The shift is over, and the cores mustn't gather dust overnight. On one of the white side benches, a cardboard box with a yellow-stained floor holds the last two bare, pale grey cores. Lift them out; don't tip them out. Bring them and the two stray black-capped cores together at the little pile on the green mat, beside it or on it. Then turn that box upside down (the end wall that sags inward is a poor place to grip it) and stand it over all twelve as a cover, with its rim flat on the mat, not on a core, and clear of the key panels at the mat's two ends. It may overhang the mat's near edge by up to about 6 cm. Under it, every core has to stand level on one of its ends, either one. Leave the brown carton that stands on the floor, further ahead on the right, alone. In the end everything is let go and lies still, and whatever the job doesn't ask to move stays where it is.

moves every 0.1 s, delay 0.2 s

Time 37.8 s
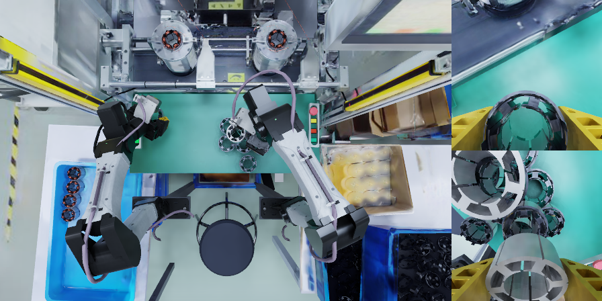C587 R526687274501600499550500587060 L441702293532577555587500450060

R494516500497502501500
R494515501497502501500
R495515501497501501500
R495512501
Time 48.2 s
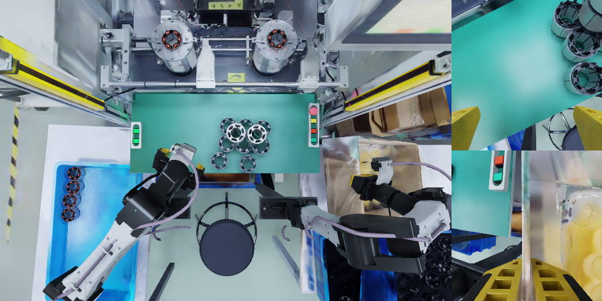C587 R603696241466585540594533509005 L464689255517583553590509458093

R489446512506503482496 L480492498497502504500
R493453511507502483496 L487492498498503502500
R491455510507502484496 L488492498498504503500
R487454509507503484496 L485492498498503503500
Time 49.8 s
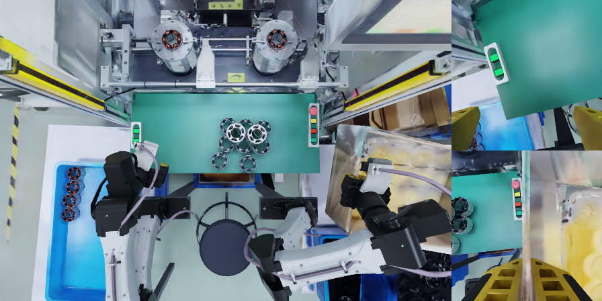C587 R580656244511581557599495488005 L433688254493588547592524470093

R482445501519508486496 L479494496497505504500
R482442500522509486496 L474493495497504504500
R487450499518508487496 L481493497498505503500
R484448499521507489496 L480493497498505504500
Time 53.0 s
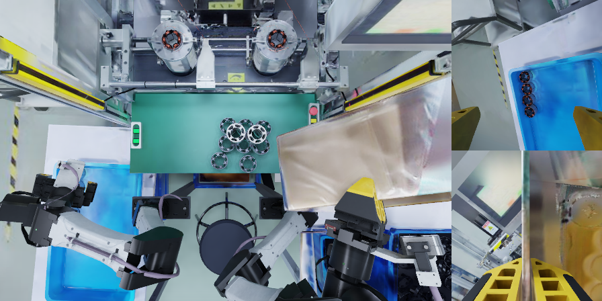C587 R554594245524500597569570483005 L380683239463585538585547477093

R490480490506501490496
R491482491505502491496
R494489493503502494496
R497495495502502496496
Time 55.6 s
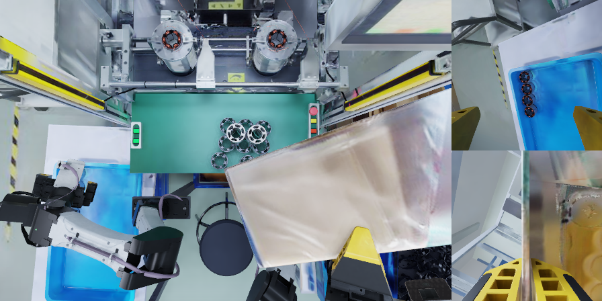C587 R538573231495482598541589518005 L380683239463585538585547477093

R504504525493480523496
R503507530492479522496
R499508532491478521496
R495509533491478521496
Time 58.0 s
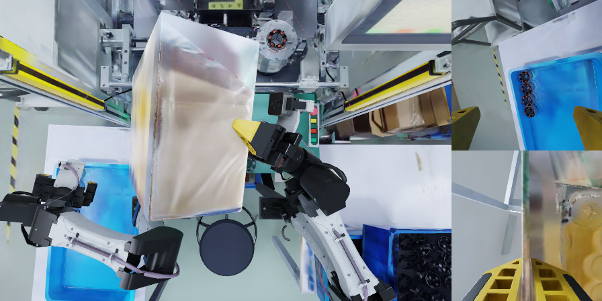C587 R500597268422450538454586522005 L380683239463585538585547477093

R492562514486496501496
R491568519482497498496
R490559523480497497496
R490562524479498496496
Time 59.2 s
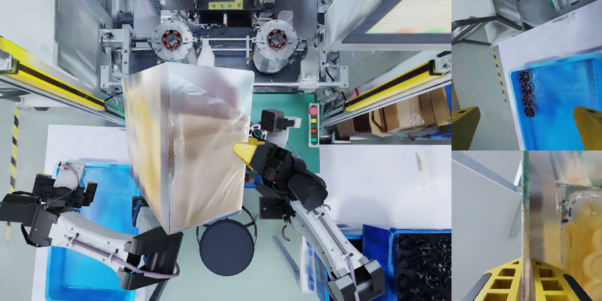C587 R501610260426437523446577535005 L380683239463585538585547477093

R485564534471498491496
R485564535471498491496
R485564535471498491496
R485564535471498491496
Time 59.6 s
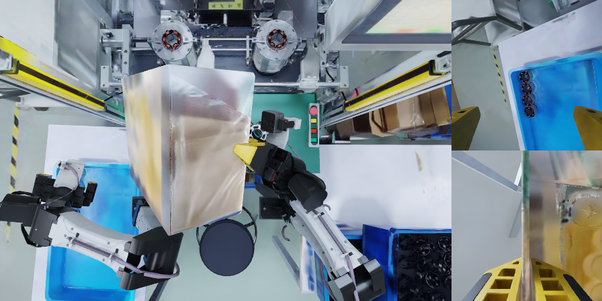C587 R501610259426437523446576535005 L380683239463585538585547477093

R485564535471498491496
R485564535471498491496
R485564535471498491496
R485564535471498491496
R485564535471498491496
R485564535471498491496
R485563535471498491496
R500500500500500500496
hold
R498504505
R499506511494501500496
R501505513492502502496
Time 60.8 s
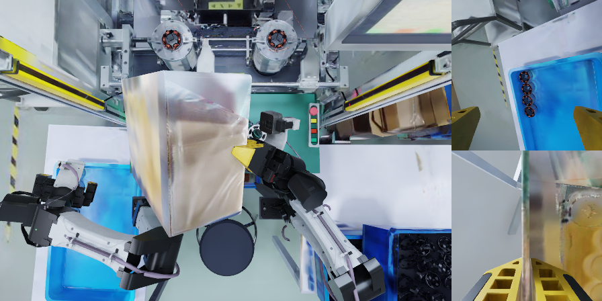C587 R500611258424438520447576537005 L380683239463585538585547477093

R501504514492502502496
R502504515491502503496
R502504514492502503496
R502504514492502502496
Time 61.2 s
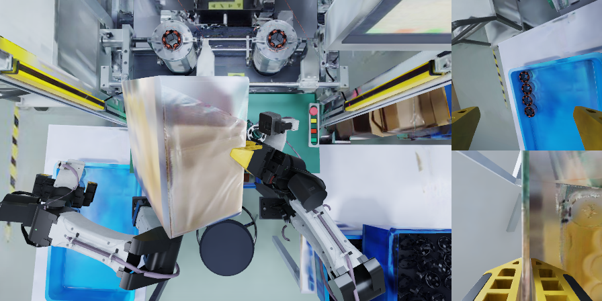C587 R500611257423439518448577538005 L380683239463585538585547477093

R501505511493502501496
R500505508495501500496
R499505505497500500496
R498506503
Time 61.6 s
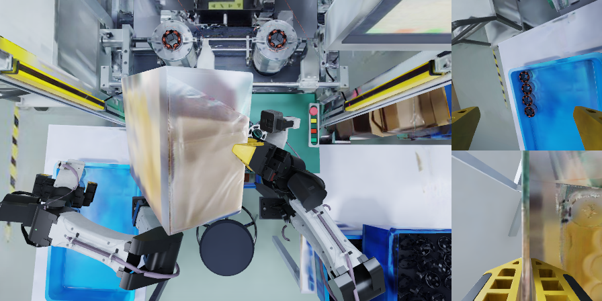C587 R501610260426437522446576536005 L380683239463585538585547477093

R498506502
R498504500
R498504500
R499504500
R499504499
R499504499
R499504499
R499504500
R499504500
R499503499
R499503500
R499503500
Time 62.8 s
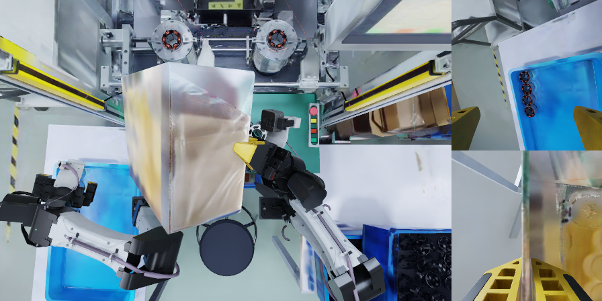C587 R501610260426436523446576535005 L380683239463585538585547477093

R499503500
R499503500
R499502500
R499502500
R499502500
R499496500
R498490501499500499496
R497483502498500499496
R496478502497500499496
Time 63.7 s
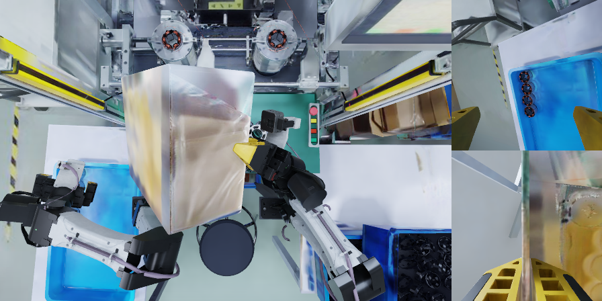C587 R501610260426437523446576535005 L380683239463585538585547477093

R494475502497499499496
R493473503495499499496
R491473503494499499495
R491472502494499500495
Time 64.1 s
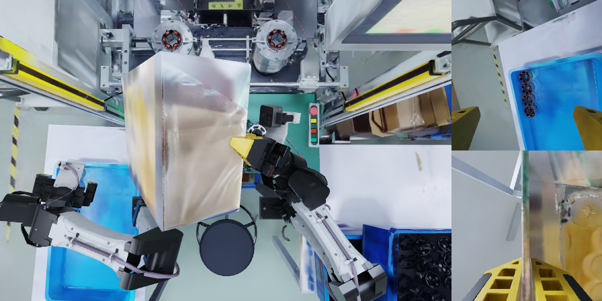C587 R499606263423442528450581530005 L380683239463585538585547477093

R491472502494498500495
R491471501493497500495
R490471500492497501495
R490472499492496501495
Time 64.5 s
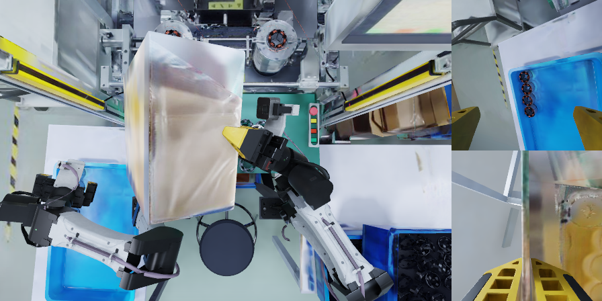C587 R496600267422448534454585524005 L380683239463585538585547477093

R491474498492496502495
R491475496492495502496
R492478494493494503496
R494480493494494503496
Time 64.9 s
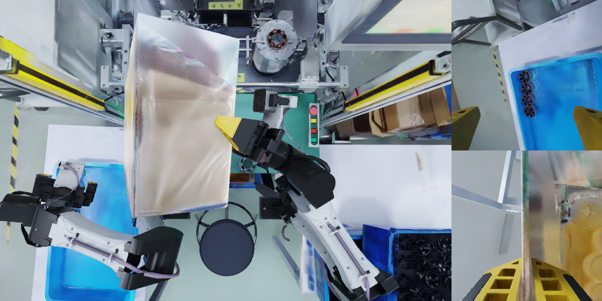C587 R493597270421453539457588519005 L380683239463585538585547477093

R495483491496494504496
R502468483504496507496
R511452473511497511496
R512449471511497512496
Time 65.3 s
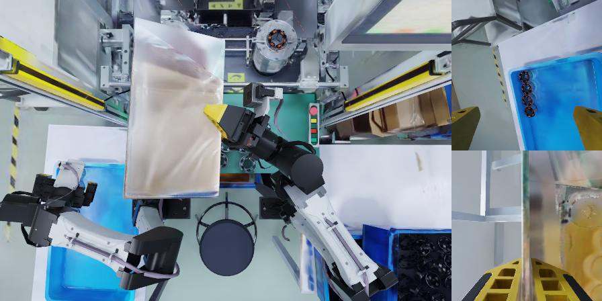C587 R488605276417467544464593503005 L380683239463585538585547477093

R512449471511497511496
R512450472511497511496
R513453474510498510496
R512459479509499509496
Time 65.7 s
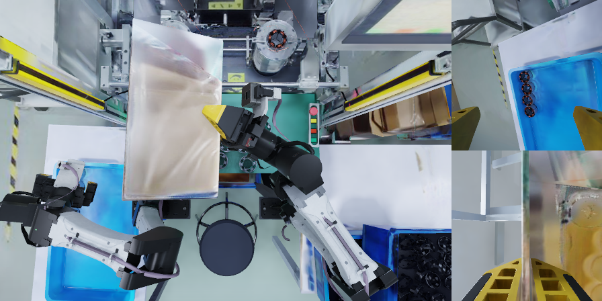C587 R488604275417465543463593503005 L380683239463585538585547477093

R508473487506499506496
R503491497
R498506506
R496510508498501498496
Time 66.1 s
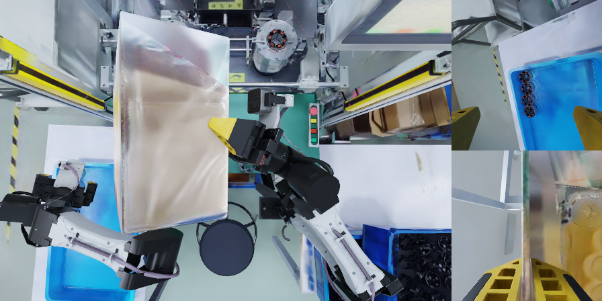C587 R491590267420453537454588512005 L380683239463585538585547477093

R496510508498501498496
R496510507498501498496
R497508506
R499507504
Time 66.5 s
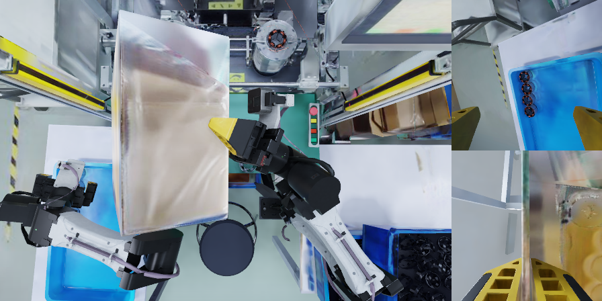C587 R491590268420453537454588511005 L380683239463585538585547477093

R499505503
R500505502
R500505502
R500504502
R500502501
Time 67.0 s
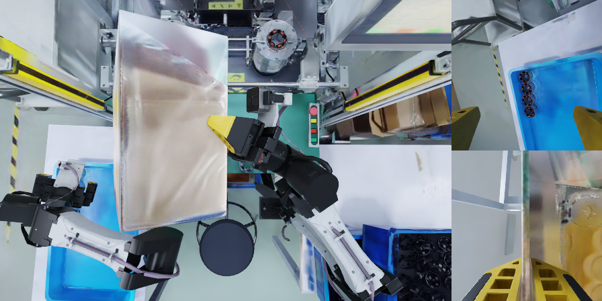C587 R491591268419454537454588511005 L380683239463585538585547477093

hold
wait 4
R501504499
R502508499
R503515498
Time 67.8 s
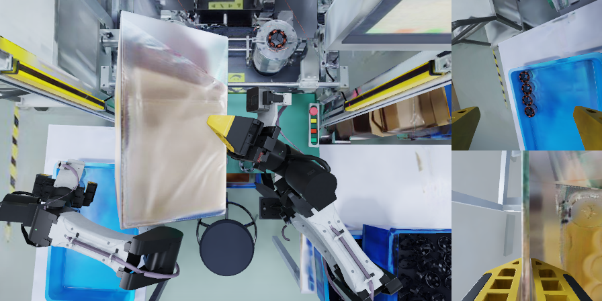C587 R490593269419455538455589510005 L380683239463585538585547477093

R504516495
R507520494
R509522493
R511527493
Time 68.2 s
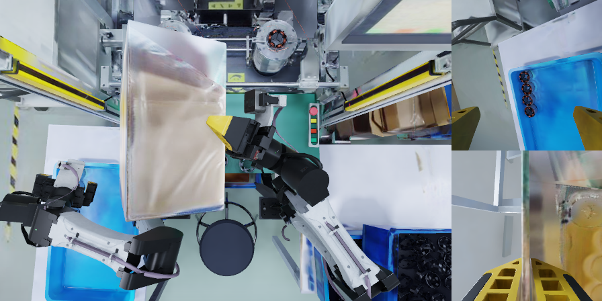C587 R490601270419456539456589509005 L380683239463585538585547477093

R510531494
R509535495
R507538495500497499496
R504525495499496499496
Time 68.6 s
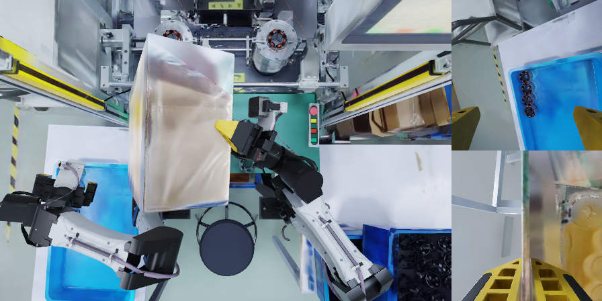C587 R494612270421454540455588512005 L380683239463585538585547477093

R503526497499496499496
R504526497499496500496
R502524499498497500496
R500527501496497498496
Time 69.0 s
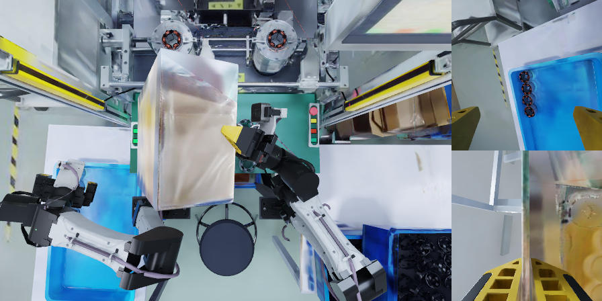C587 R496621269421452538454588514005 L380683239463585538585547477093

R501523500497497499496
R502520499
R502517500
R501515500498498499496
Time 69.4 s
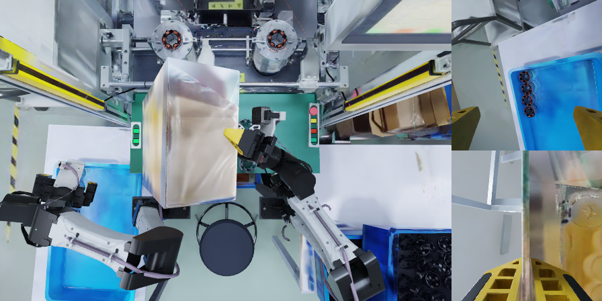C587 R497628269420454538455588513005 L380683239463585538585547477093

R501513500
R500511499
R500511499
R501511499
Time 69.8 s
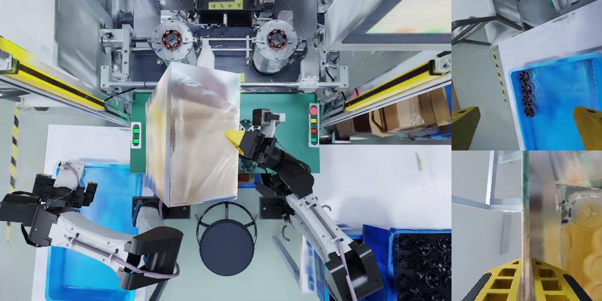C587 R498632269420454538455588512005 L380683239463585538585547477093

R501511500
R500508500
R499507501497498500496
R499506501497498499496
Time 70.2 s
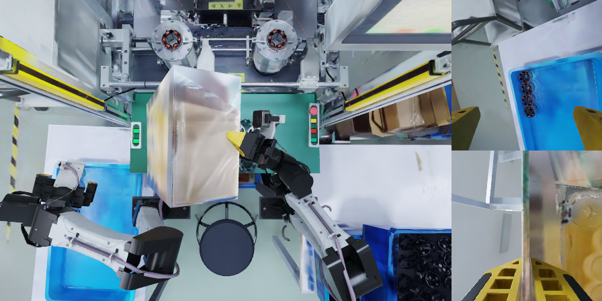C587 R498634268420453538455588513005 L380683239463585538585547477093

R499506502497498499496
R499506501497498499496
R499505501497498499496
R499505501497499499496
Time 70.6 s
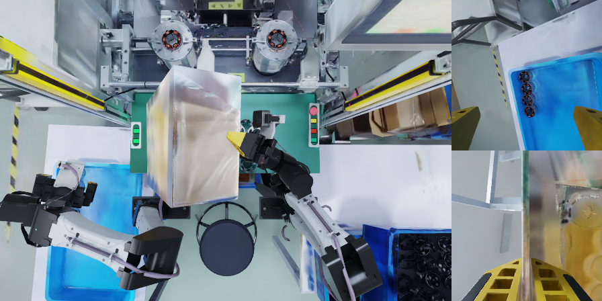C587 R498634268420453537454588513005 L380683239463585538585547477093

R498505501497499499496
R498505501
R498505501
R499505500
R499505500
R499504500
R499504500
R499504500
R499504500
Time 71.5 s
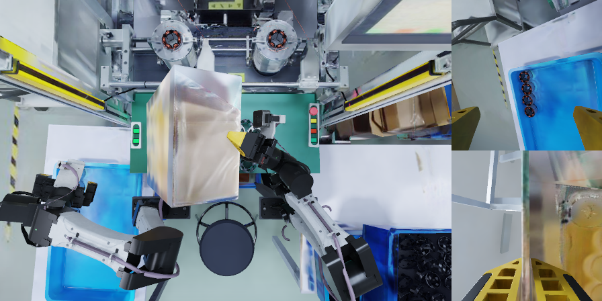C587 R498634268420453538454588513005 L380683239463585538585547477093

R499504500
R499504500
R499503500
R499503500
R499503500
R499503500
R499503500
R505508499498499498506
R511513498498499497500
R515518498498500495500
R515521498499500493500
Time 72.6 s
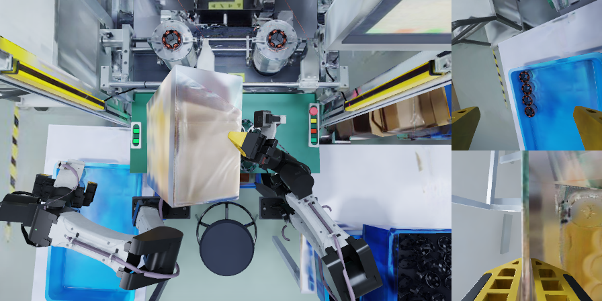C587 R500635268420453538454588512005 L380683239463585538585547477093

R515523498499500491506
R514527498501500488500
R514530498502499485506
R513533497502498483500
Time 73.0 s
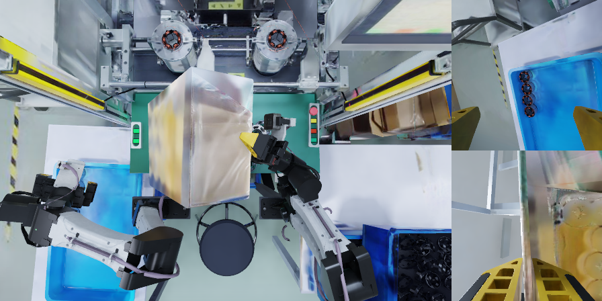C587 R507638268421456542455589509008 L380683239463585538585547477093

R512529496502496482514
R511527496501495481500
R509522495503494481508
R508514491507494481500
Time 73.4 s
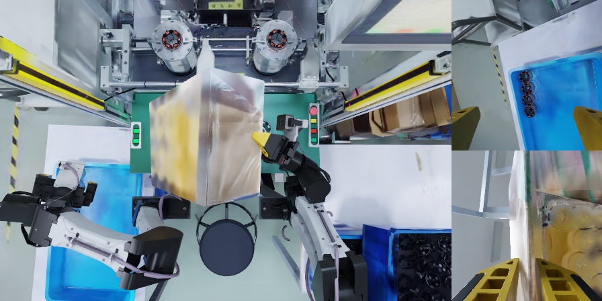C587 R515646271419468549466594506023 L380683239463585538585547477093

R506509487511494481508
R506504486514495480508
R507503487517496480511
R509499488520497480508
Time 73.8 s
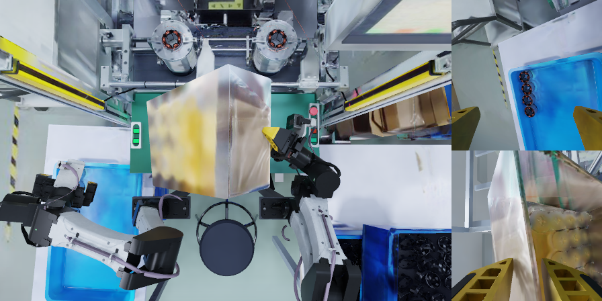C587 R521654272417483553475597493031 L380683239463585538585547477093

R511500490520498481512
R513500491520499481509
R514499493519500482515
R514497495520501483511
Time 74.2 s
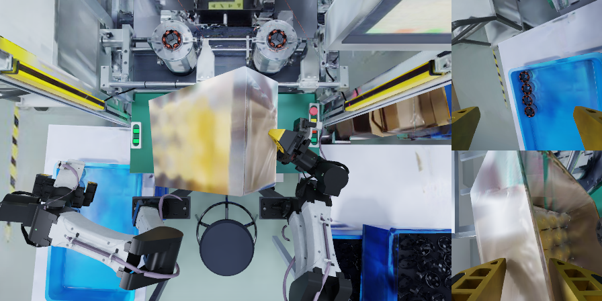C587 R527661271417493555485598489046 L380683239463585538585547477093

R515496497519502484519
R517497499517503484514
R518498501515504486520
R517496503517503486514
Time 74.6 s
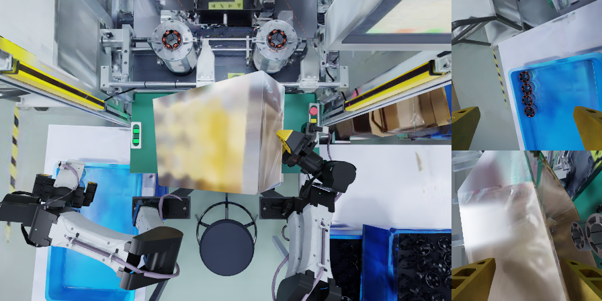C587 R533668271421501561488598482070 L380683239463585538585547477093

R518501506513503488516
R518510508507503491510
R519516510503502493505
R520518510502502495500
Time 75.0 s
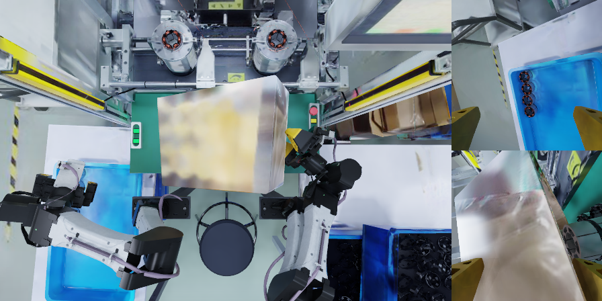C587 R539675272427506568487597477093 L380683239463585538585547477093

R514504508508500493500
R513505509507499494500
R514510510504499496500
R513507510506498495500
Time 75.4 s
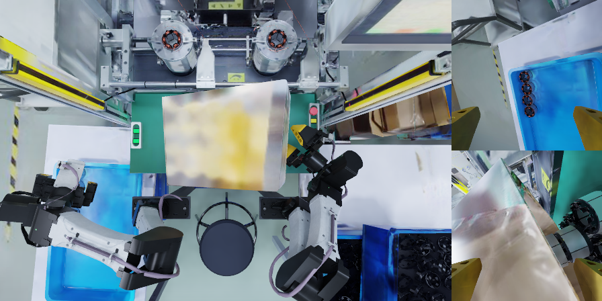C587 R544684273430512570480591465093 L380683239463585538585547477093

R513508510505498496500
R514508512505498495500
R515514511502498495500
R515515510503498493500
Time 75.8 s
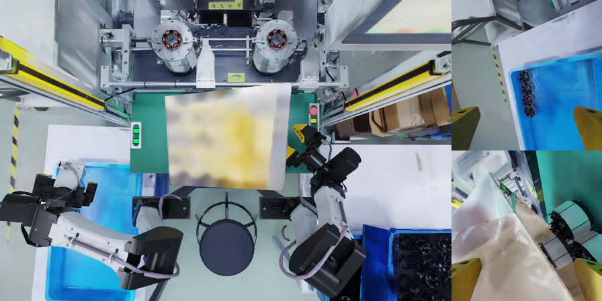C587 R547694274431517571472583452093 L380683239463585538585547477093

R515510510506497487500
R514512507503498485500
R514515504498498482500
R517518504495499479500
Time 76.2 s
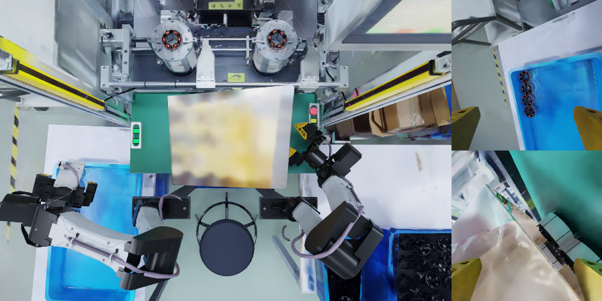C587 R550700275430522568470577444093 L380683239463585538585547477093

R520519504493497476500
R522520504492496474500
R524514504497497475500
R526507504502500478500
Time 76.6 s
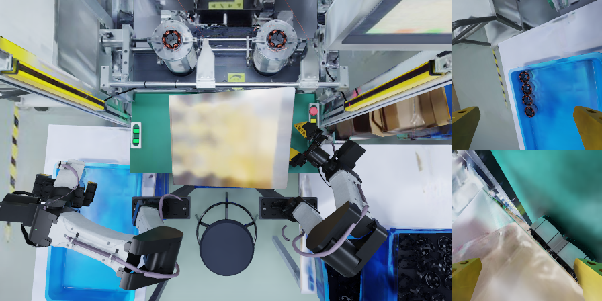C587 R552702274431538562478571433093 L380683239463585538585547477093

R528495506506501481500
R530486506508503482500
R529475508509502482500
R528463511513501483500
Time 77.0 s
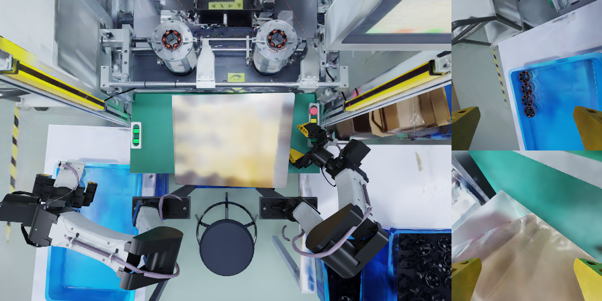C587 R557705272439550561481566427093 L380683239463585538585547477093

R525454514515499483500
R522453514515498484500
R516464513514496486500
R513475512513495487500
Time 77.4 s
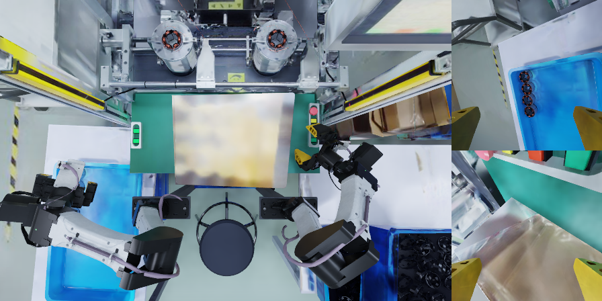C587 R561697272445554564480566427093 L380683239463585538585547477093

R510483510512495489500
R510484510512495489500
R510484511513495489500
R509484511513494489500
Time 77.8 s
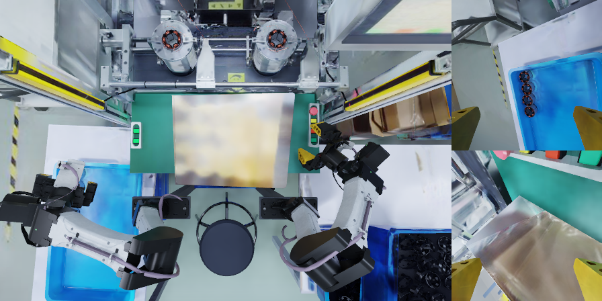C587 R563694272446554564481566428093 L380683239463585538585547477093

R507486509512494490500
R504490506509495492500
R502493504507496495500
R500496502505497497500
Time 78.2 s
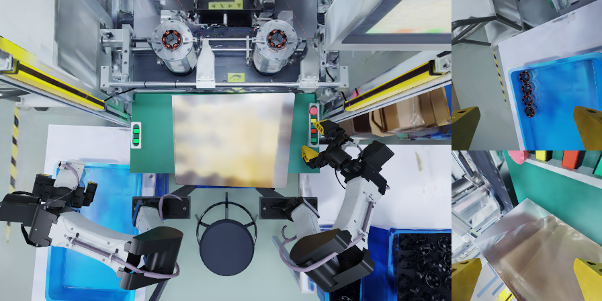C587 R565691274448554567488572432093 L380683239463585538585547477093

R500498501503498498500
hold
hold
hold
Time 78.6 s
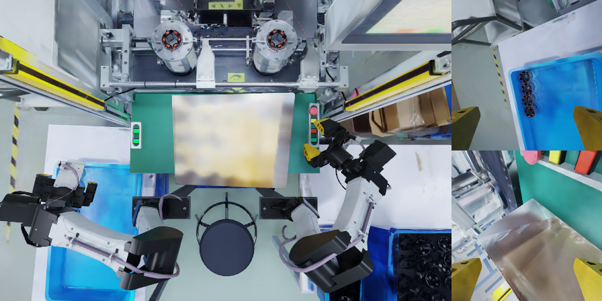C587 R565690275448553567492575435093 L380683239463585538585547477093

hold
hold
hold
hold
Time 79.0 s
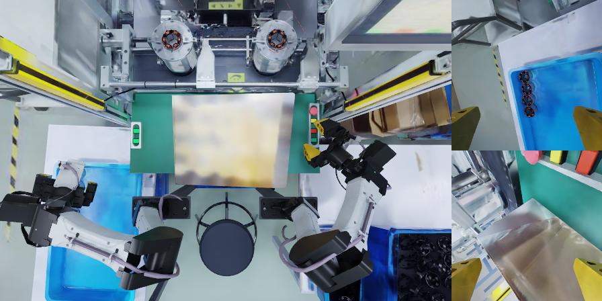C587 R565690275448552568492576435093 L380683239463585538585547477093

hold
hold
hold
hold
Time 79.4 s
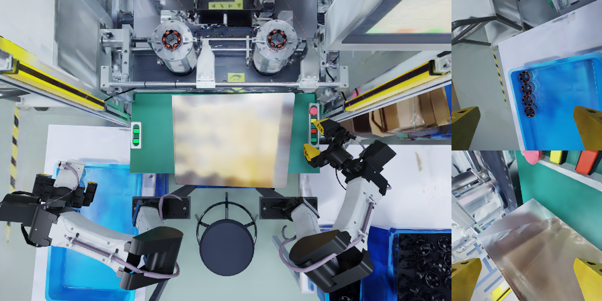C587 R565690275448552568492576435093 L380683239463585538585547477093

hold
hold
hold
hold
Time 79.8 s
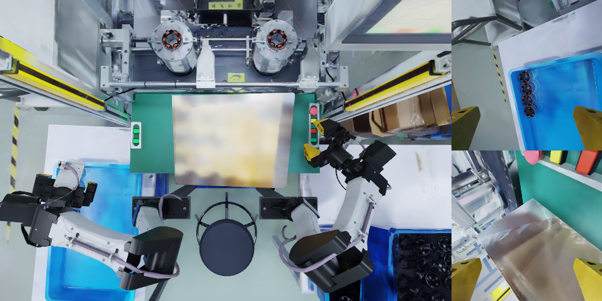C587 R565690275448552568492576435093 L380683239463585538585547477093

done
